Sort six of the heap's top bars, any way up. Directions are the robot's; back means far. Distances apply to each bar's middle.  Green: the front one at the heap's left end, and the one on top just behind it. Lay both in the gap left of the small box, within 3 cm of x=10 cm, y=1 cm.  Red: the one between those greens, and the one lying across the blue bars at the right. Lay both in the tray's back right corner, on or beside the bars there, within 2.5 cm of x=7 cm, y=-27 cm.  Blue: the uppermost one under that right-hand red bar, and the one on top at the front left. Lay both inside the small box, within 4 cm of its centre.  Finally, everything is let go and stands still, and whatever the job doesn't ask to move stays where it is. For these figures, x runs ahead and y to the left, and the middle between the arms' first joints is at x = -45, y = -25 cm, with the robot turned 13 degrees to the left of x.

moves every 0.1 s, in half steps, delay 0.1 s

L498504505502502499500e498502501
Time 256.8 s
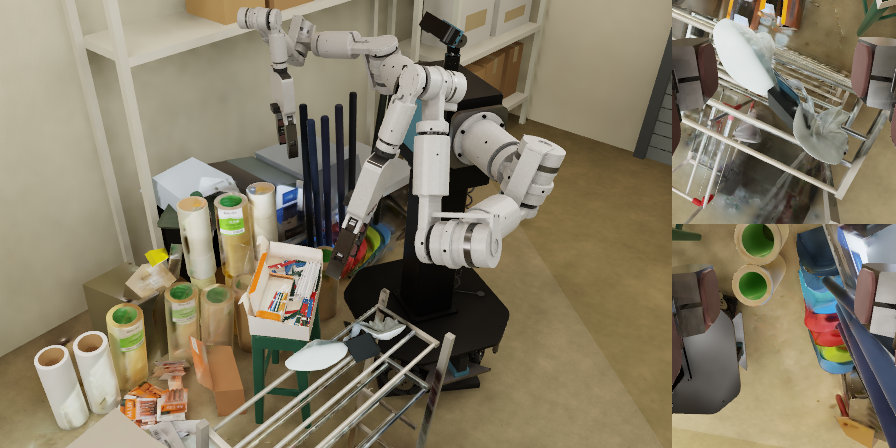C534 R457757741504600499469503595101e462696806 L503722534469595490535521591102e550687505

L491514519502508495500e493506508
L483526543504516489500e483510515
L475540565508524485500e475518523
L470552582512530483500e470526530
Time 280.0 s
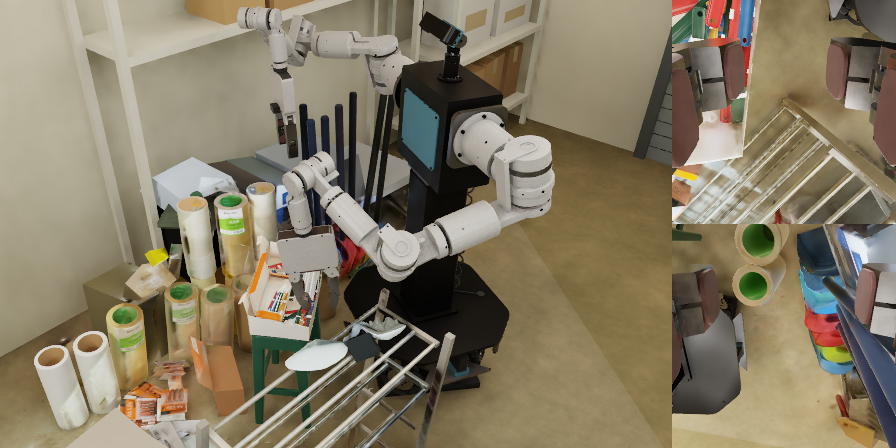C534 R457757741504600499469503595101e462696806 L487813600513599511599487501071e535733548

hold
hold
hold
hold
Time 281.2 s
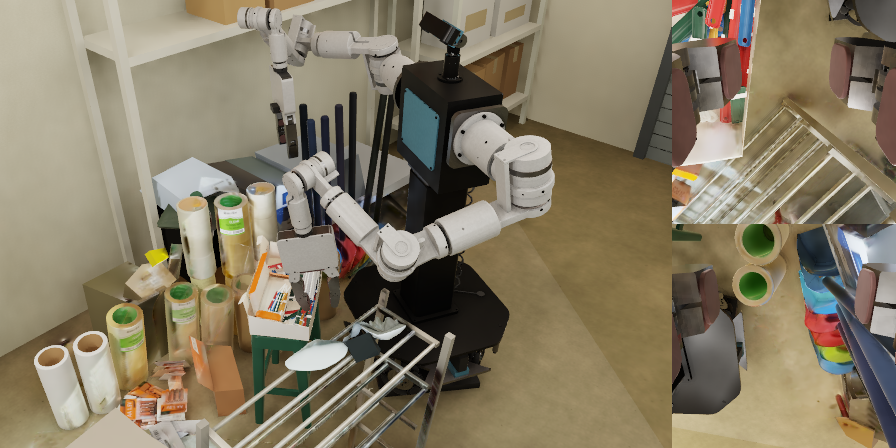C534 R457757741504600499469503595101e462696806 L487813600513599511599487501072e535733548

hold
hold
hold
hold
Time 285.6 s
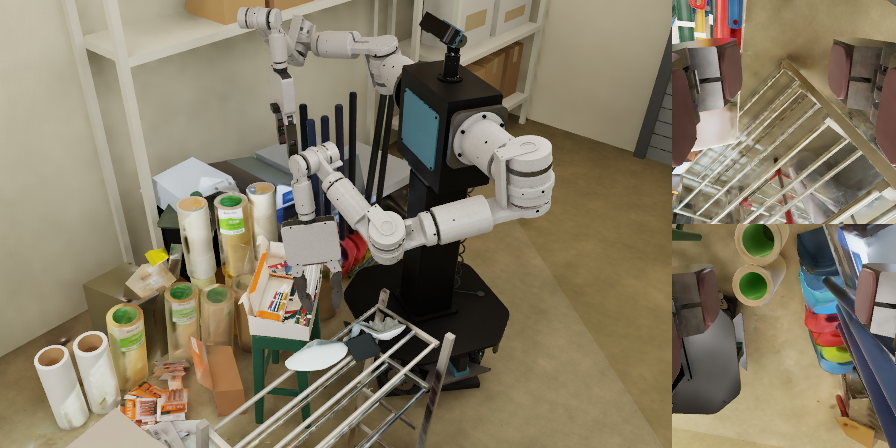C534 R457757741504600499469503595101e462696806 L489814599513598488599487500072e531732563

L501500493
L500500491502500499500
L499498489504500498500
L499498489e508514498
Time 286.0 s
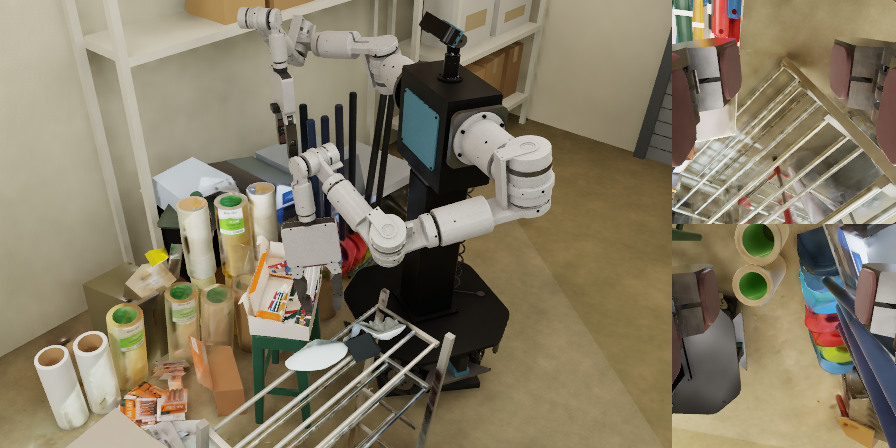C534 R457757741504600499469503595101e462696806 L489813597513599489599487501073e531733562

L500498491503500501500e510518502
L503500496
hold
L500500496503500501500
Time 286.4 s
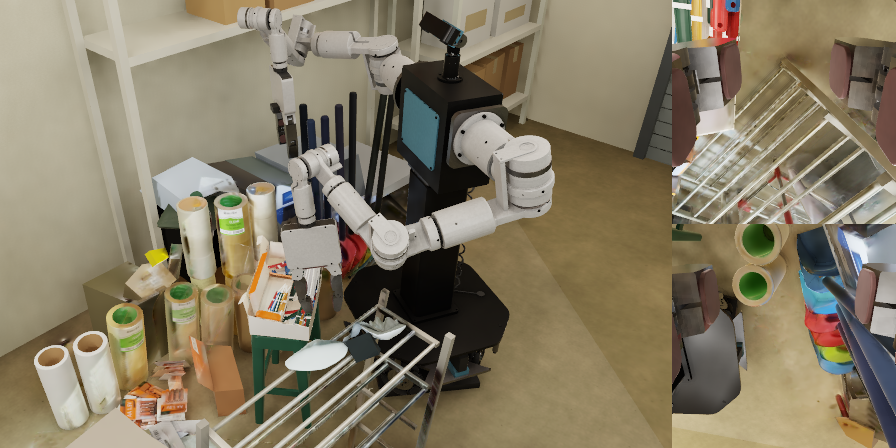C534 R457757741504600499469503595101e462696806 L489813596513599491599487500071e533735561

L499500494
L499500494504498498500
L500500496
L499500494
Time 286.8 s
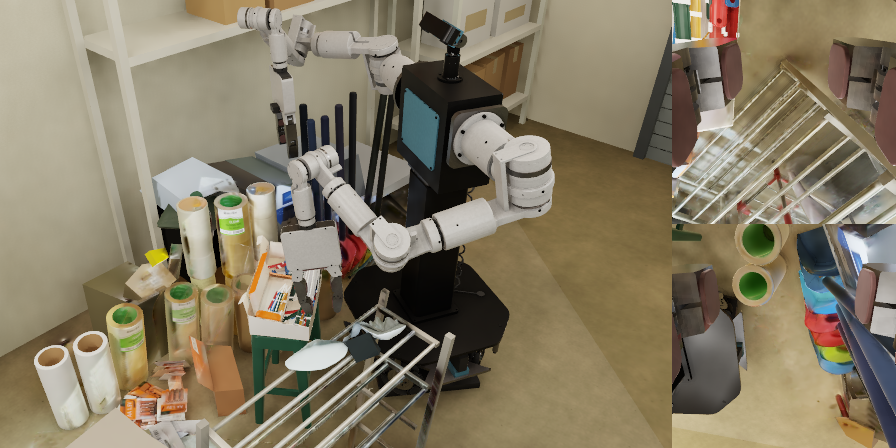C534 R457757741504600499469503595101e462696806 L489813594513599492599487501070e533735559

L500500496503500501505
L500498496
L499500494
L500500496503500501500
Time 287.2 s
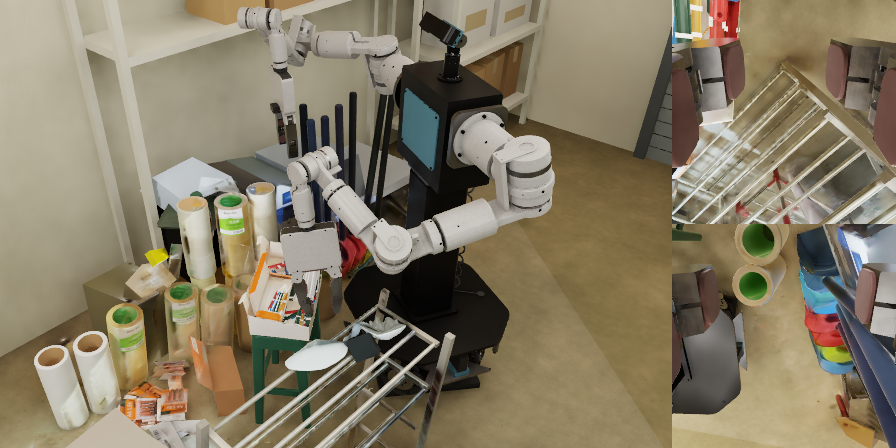C534 R457757741504600499469503595101e462696806 L489813593513599494599487501070e534735557

L500500496
L499500494504500498500
L499498494
Le504506503
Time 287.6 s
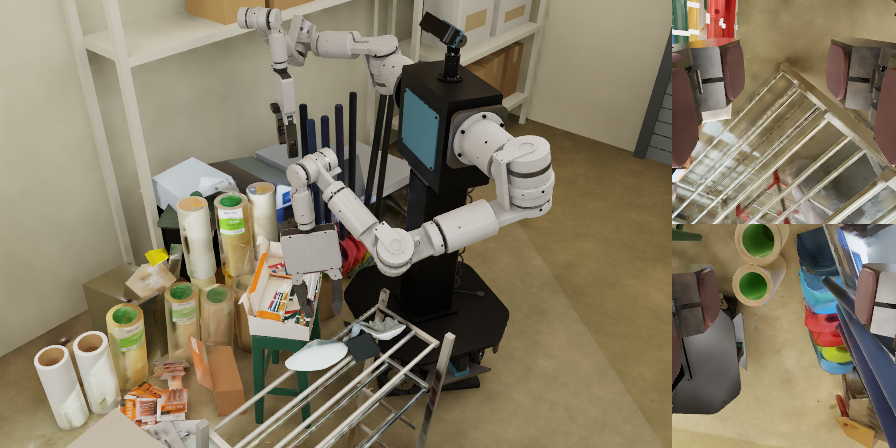C534 R457757741504600499469503595101e462696806 L489813592514599496599486500071e534736556

Le504508505
hold
hold
hold
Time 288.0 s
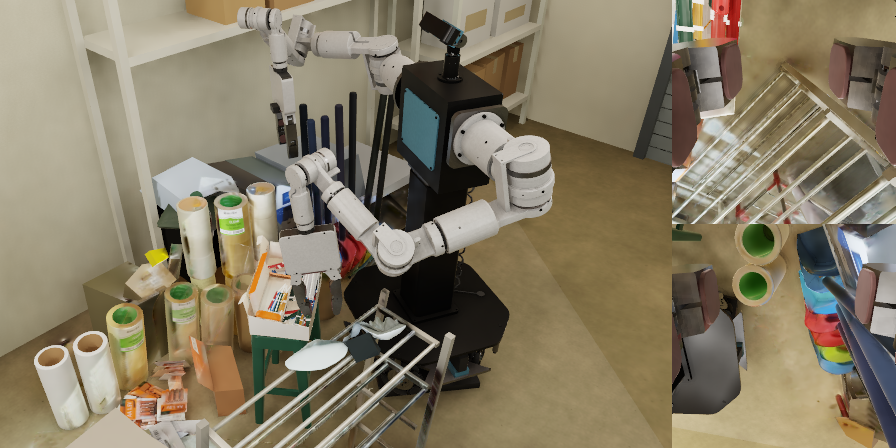C534 R457757741504600499469503595101e462696806 L489813592513599496599487501073e534736556

hold
hold
hold
hold
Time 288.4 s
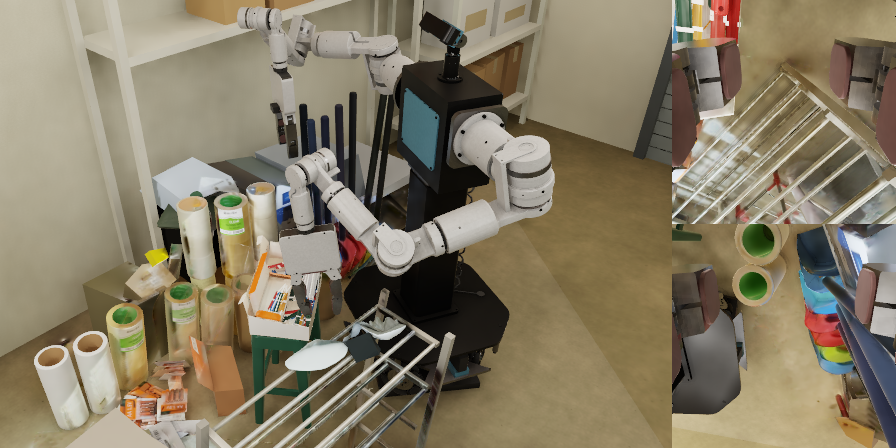C534 R457757741504600499469503595101e462696806 L489813592513599496599487501073e534736556

hold
hold
L497502495502504504500e506506489
L492504484504512509500e517512461
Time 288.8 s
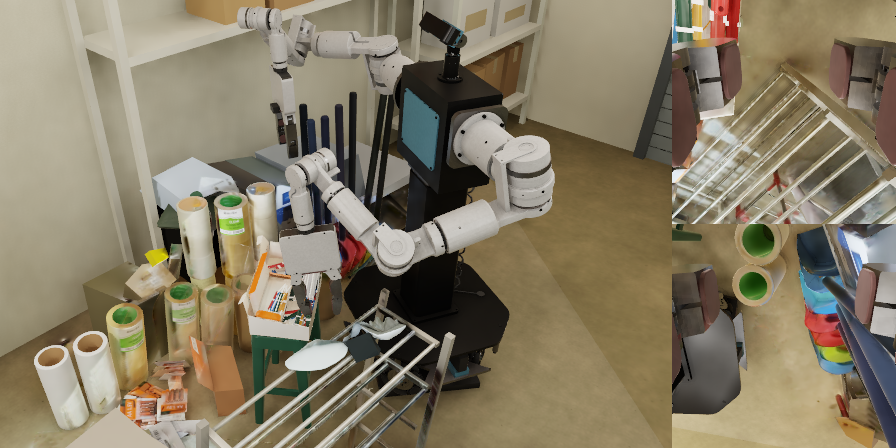C534 R457757741504600499469503595101e462696806 L489813592513599496599487500071e535737555

L493506470509520514500e530518433
L497506460508524516500e540520420
L504508461505522515500e542518425
L507506472504516509500e532512450
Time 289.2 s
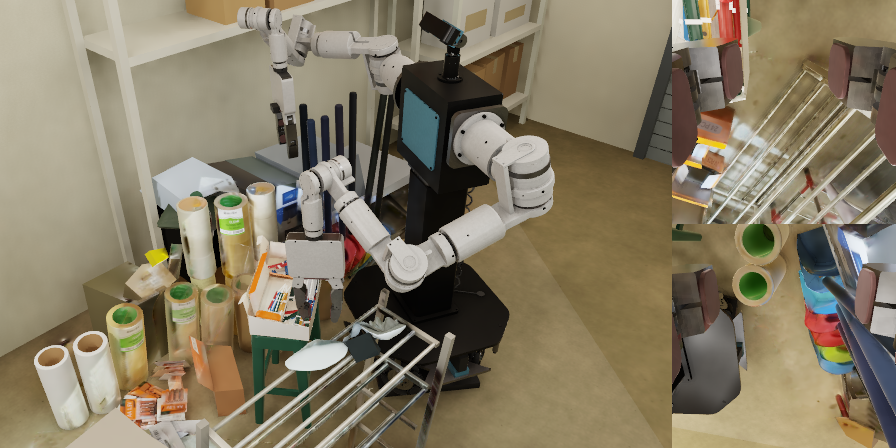C534 R457757741504600499469503595101e462696806 L488813586503600500599497485070e540740544

L505502487502506504500e514506478
hold
hold
hold
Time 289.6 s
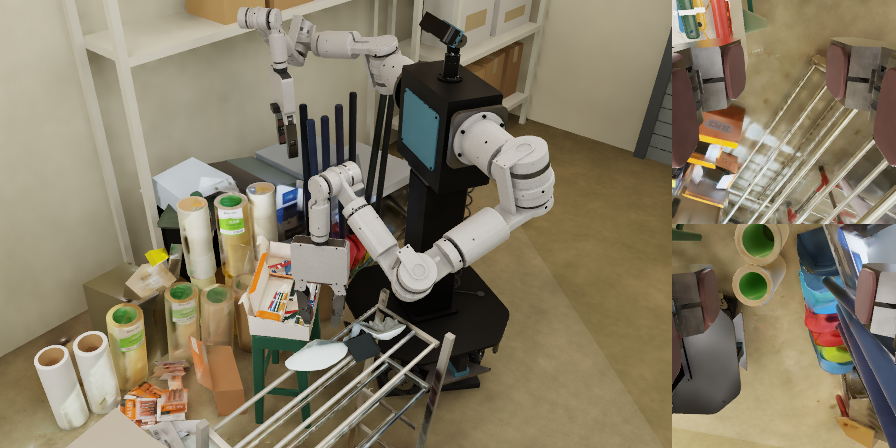C534 R457757741504600499469503595101e462696806 L488814583500600501598500480070e543741538

hold
hold
hold
hold
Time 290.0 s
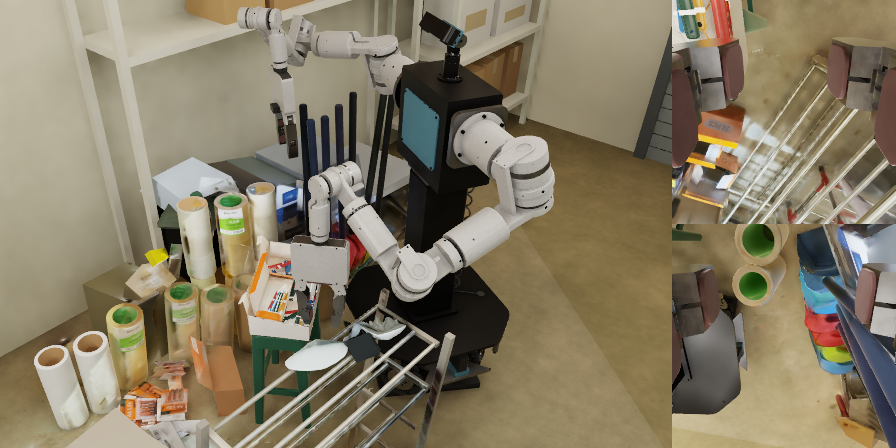C534 R457757741504600499469503595101e462696806 L488814583500600501598500480072e543741538

hold
hold
hold
hold
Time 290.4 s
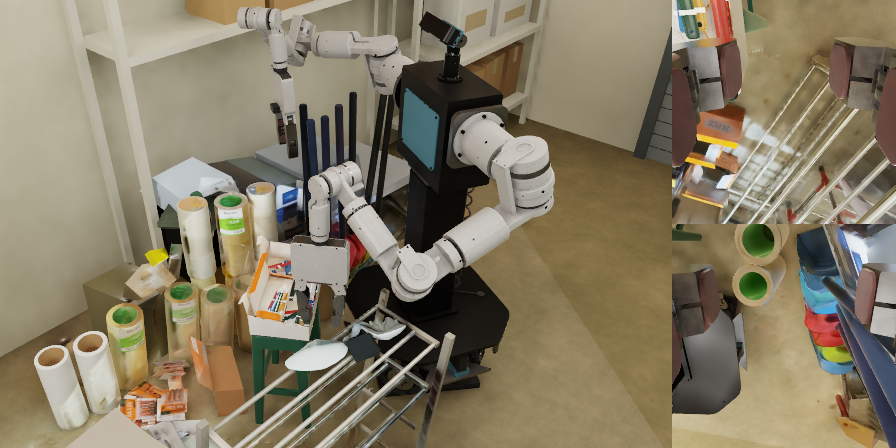C534 R457757741504600499469503595101e462696806 L488814583500600501598500480073e543741538

hold
hold
hold
hold
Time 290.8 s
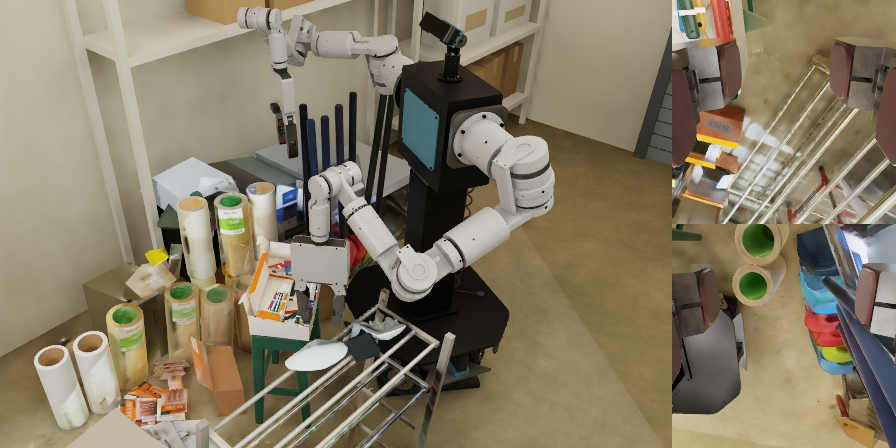C534 R457757741504600499469503595101e462696806 L488814583500600501598500480072e543741538

L500500500500540500500
L500500500500582500500
L498500496500592500500
L498500496500592500500
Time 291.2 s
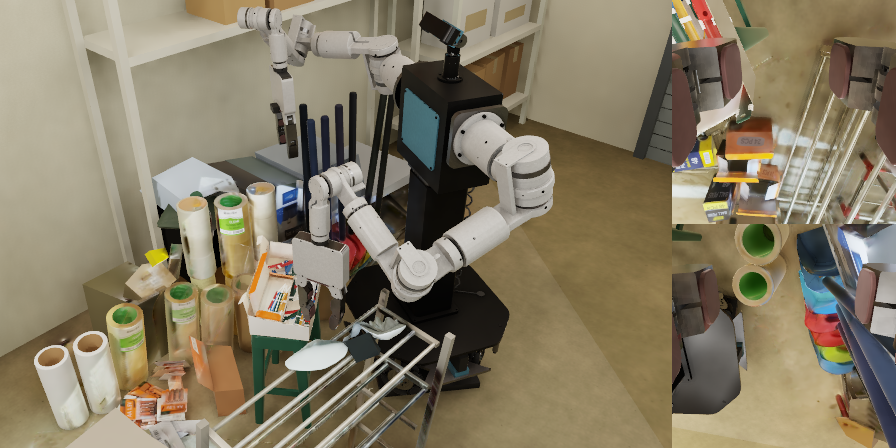C534 R457757741504600499469503595101e462696806 L489814584500600502582501443070e543738536

L498498496498592501500e498490492
L500498496498594501500e499496498
L502500499500594500500
L499500498500592500500
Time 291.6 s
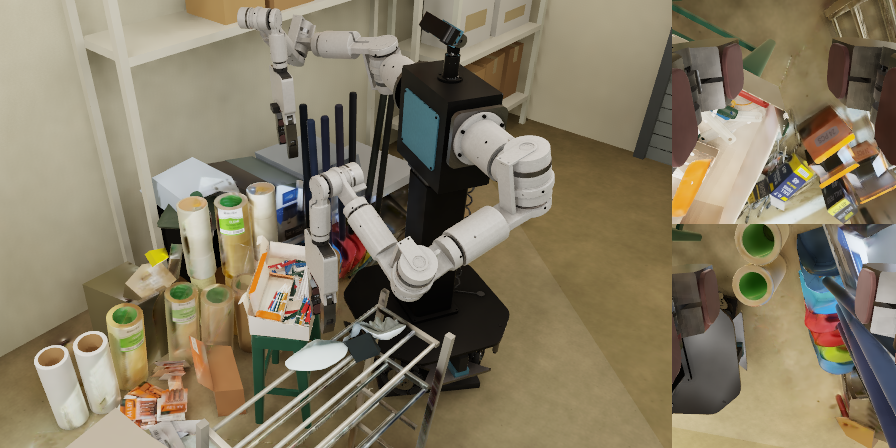C534 R457757741504600499469503595101e462696806 L489814584501600501524501403069e542735533

L498498496500550500500e499498498
L498498496500510500500e502512508
hold
hold
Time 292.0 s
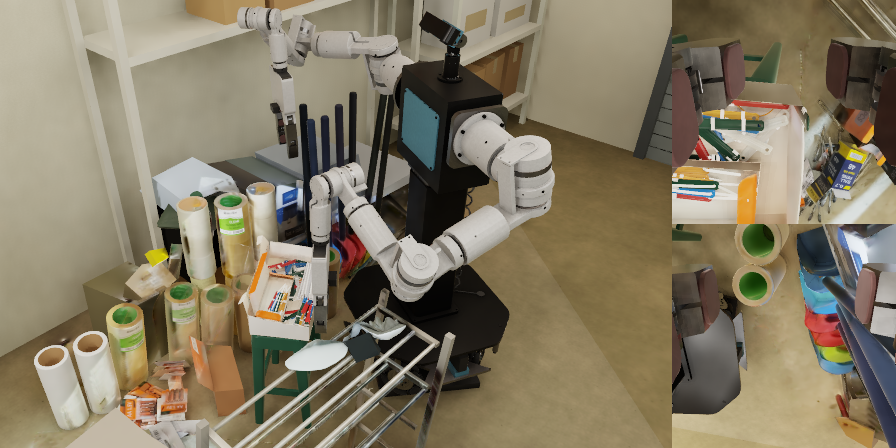C534 R457757741504600499469503595101e462696806 L489814583501600501493501400070e542734531

hold
hold
hold
hold
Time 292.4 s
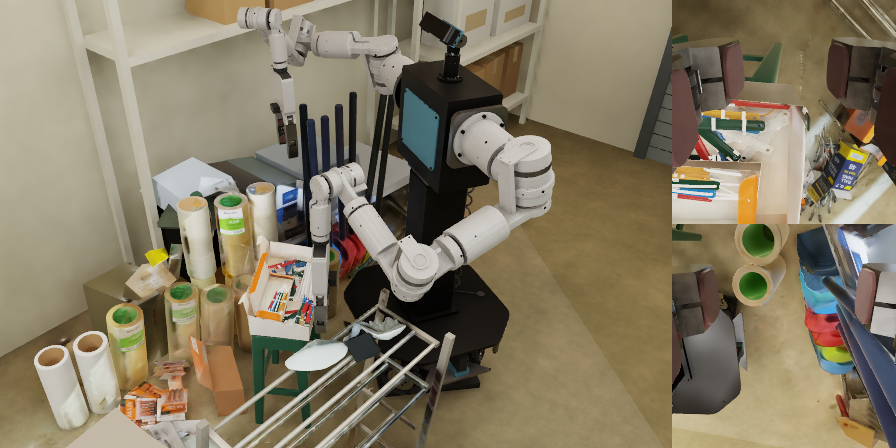C534 R457757741504600499469503595101e462696806 L489814584501600501493501400071e542734531

hold
hold
hold
hold
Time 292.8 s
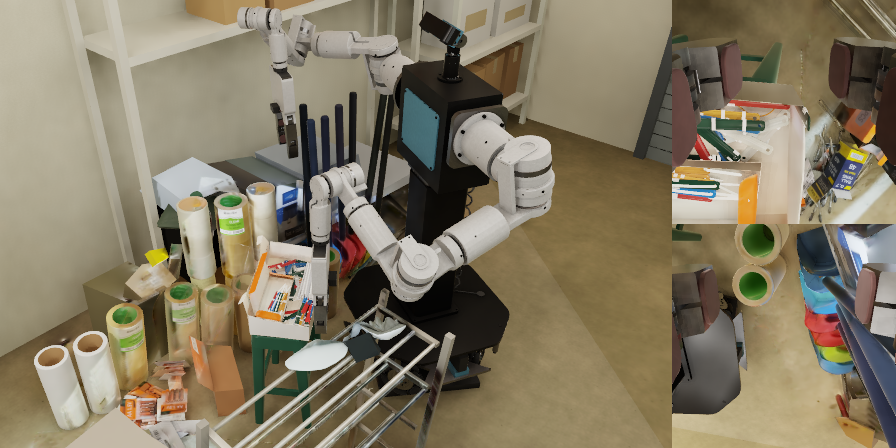C534 R457757741504600499469503595101e462696806 L489814584501600501493501400073e542734531

hold
hold
hold
hold
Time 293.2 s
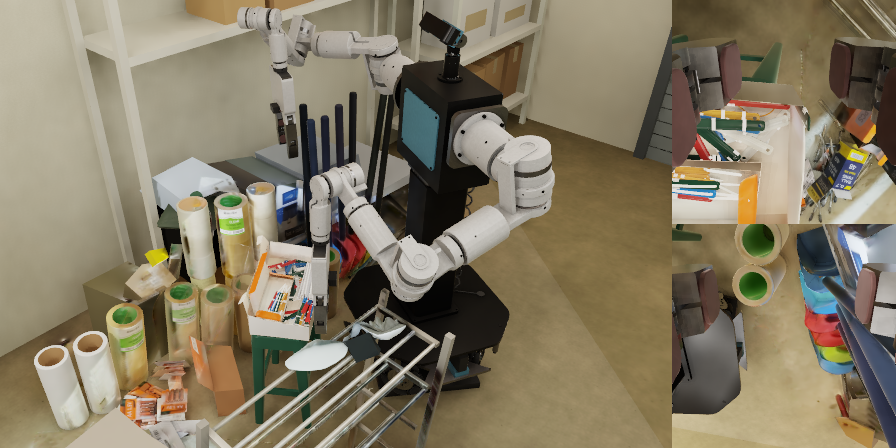C534 R457757741504600499469503595101e462696806 L489814584501600501493501400072e542734531

hold
hold
hold
hold
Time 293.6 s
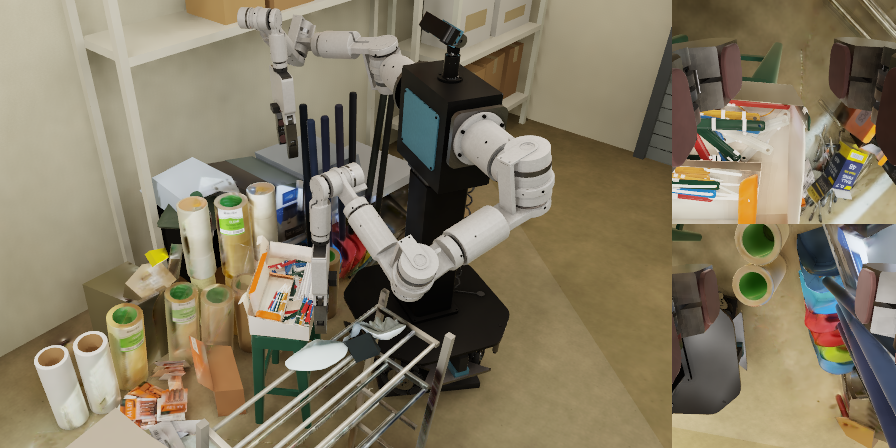C534 R457757741504600499469503595101e462696806 L489814584501600501493501400070e542734531

hold
hold
hold
hold
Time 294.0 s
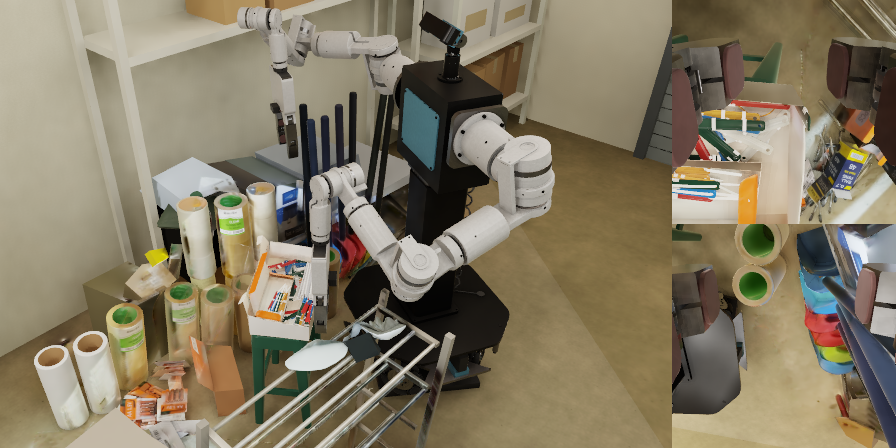C534 R457757741504600499469503595101e462696806 L489814584501600501493501400069e542734531

hold
hold
hold
hold
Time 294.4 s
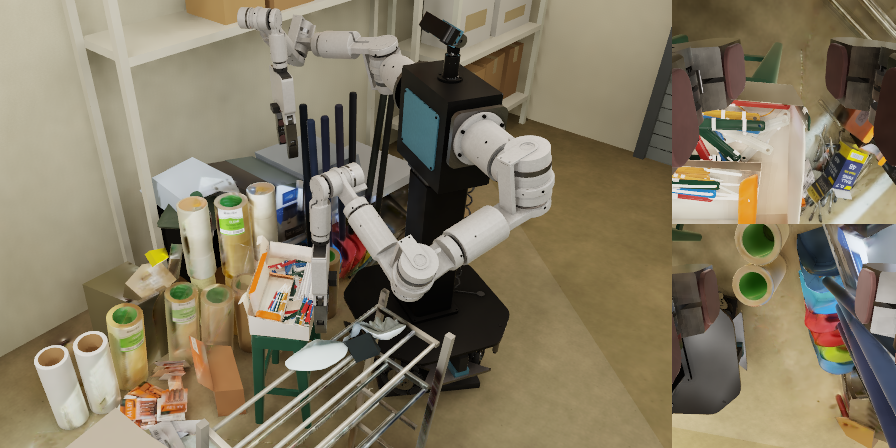C534 R457757741504600499469503595101e462696806 L489814584501600501493501400070e542734531

hold
hold
hold
hold
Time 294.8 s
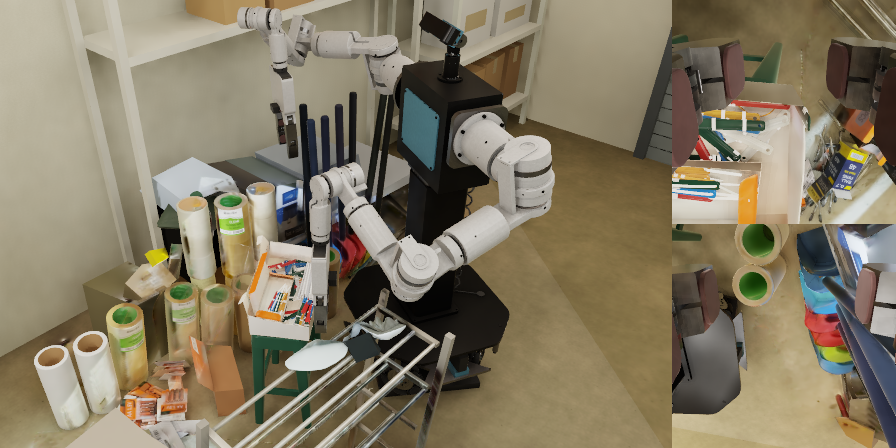C534 R457757741504600499469503595101e462696806 L489814584501600501493501400071e542734531

hold
hold
L500500500500500500505
hold
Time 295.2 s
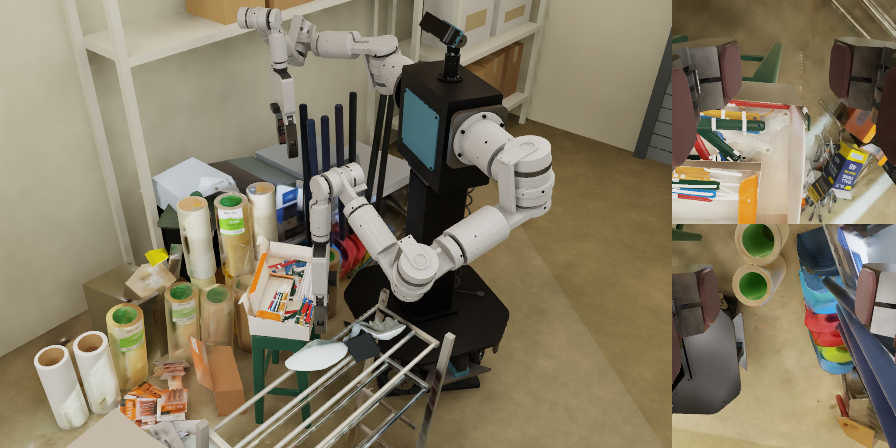C534 R457757741504600499469503595101e462696806 L489814584501600501493501400073e542734531

hold
hold
hold
hold
